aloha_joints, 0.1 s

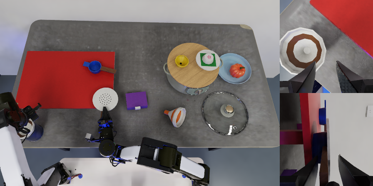R joints 77 131 65 73 70 -94, 275 122 126, 99 11 0, 1 -2 100, 29. L joints 28 67 64 -66 -4 -14, 216 427 184, 26 23 -94, 67 -74 0, 29. Camera -1 -3 993, 38 -3 -92, -1 -100 3
[0.484, 1.169, 1.125, -1.151, -0.068, -0.243, 0.32, 1.341, 2.290, 1.134, 1.269, 1.218, -1.645, 0.32]

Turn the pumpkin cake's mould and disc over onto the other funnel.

[0.484, 1.169, 1.125, -1.151, -0.068, -0.243, 0.32, 1.359, 2.359, 1.258, 1.237, 1.354, -1.694, 0.33]
